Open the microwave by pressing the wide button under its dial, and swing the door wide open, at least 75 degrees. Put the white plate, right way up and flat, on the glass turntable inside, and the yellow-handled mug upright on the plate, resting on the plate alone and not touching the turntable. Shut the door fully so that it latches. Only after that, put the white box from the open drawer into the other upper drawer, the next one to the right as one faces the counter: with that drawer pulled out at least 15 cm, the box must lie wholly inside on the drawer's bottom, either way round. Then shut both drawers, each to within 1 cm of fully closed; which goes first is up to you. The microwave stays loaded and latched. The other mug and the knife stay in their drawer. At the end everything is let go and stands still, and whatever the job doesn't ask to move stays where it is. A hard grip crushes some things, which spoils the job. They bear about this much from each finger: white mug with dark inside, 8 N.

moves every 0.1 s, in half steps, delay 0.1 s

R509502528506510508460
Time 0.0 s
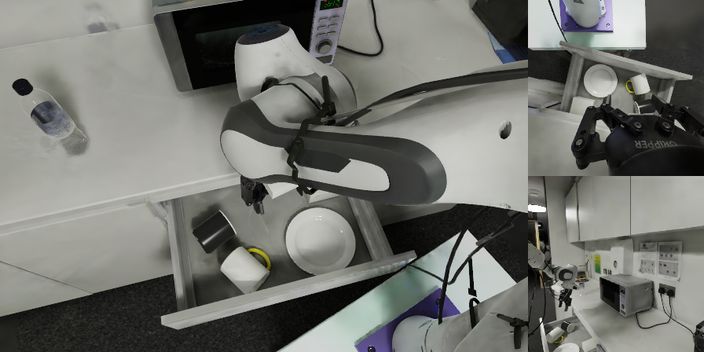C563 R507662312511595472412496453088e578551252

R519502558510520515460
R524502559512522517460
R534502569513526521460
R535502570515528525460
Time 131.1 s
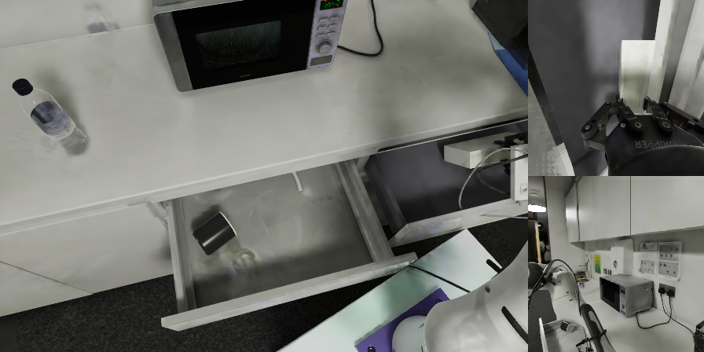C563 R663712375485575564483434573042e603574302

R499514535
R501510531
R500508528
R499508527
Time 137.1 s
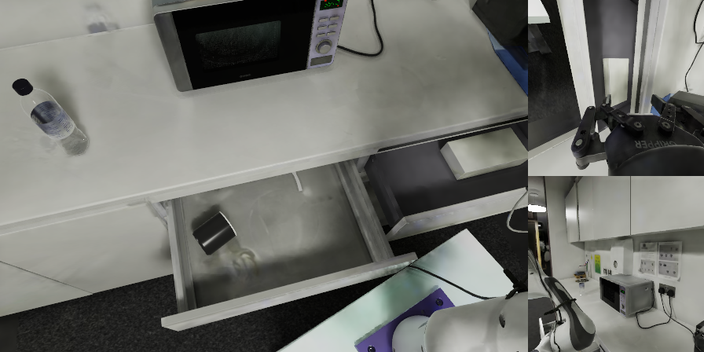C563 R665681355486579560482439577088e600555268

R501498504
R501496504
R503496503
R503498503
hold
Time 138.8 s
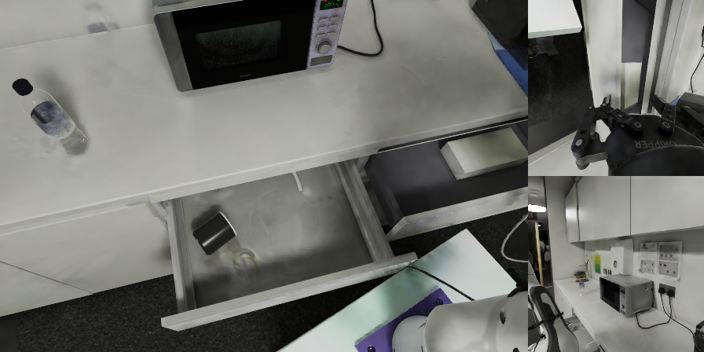C563 R664691336485577562482436575088e602555266

R490534441516498504500
R497548434514500503500
R500544445510500501500
R503558450510500501500
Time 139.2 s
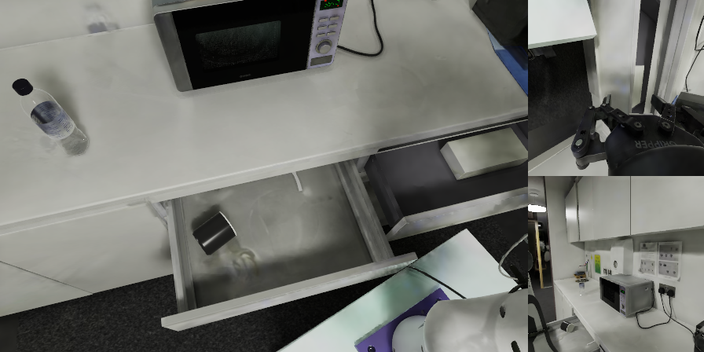C563 R664696328484572567484431571088e605556269

R505570457510498501500
R506576462510498501500
R508590474507498501500
R507598493
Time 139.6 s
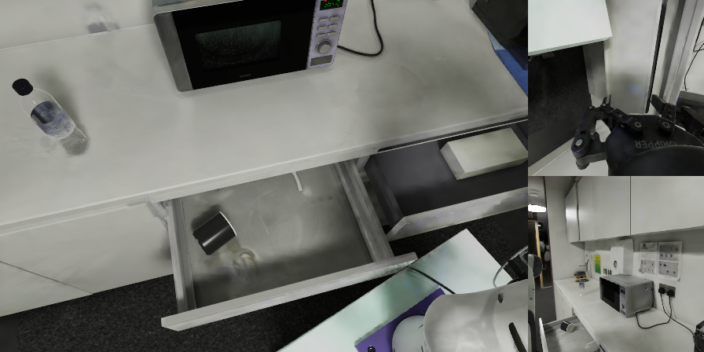C563 R664705323483568571485427567088e609561279

R506578503
R500560517501496499500
R498540528
R498520540
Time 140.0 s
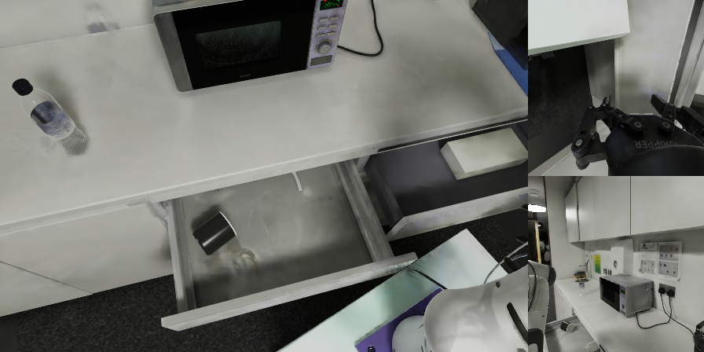C563 R663716324482568571485427566088e614569290

R495510545
R490502562
R484500577
R480500584
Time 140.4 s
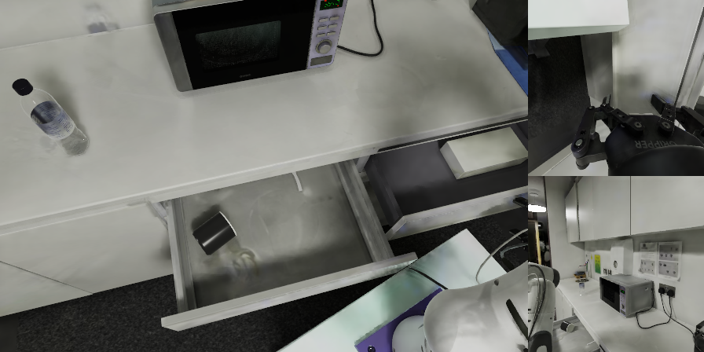C563 R662717331482567572484426565088e613571294

R476500599500500500500
R475500607
R474500605
R474500605500500500500
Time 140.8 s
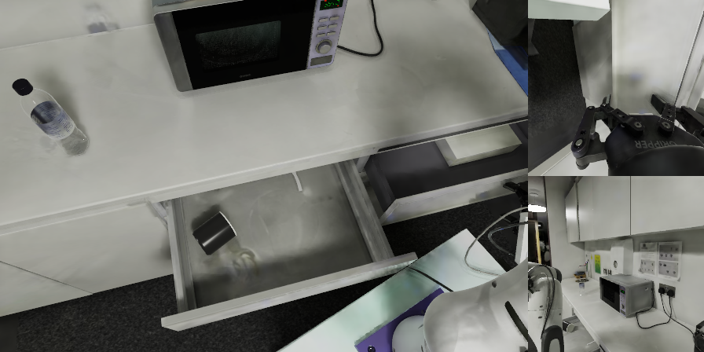C563 R659717344482566573484425564088e610572297

R474500605
R476500599
R476500597500502503500
R476500597
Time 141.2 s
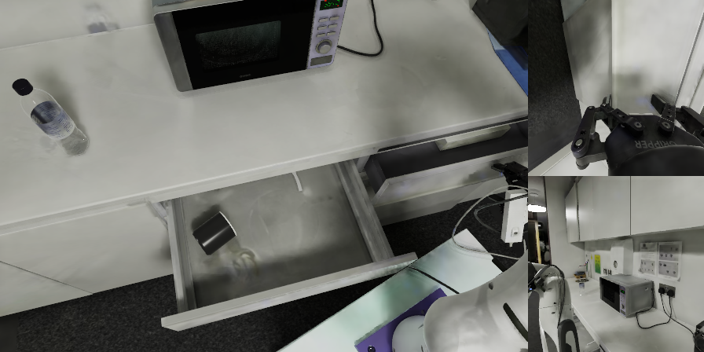C563 R656717358482565574484424563088e607574300

R476500591501502501500
R479500585
R483500572
R485500558
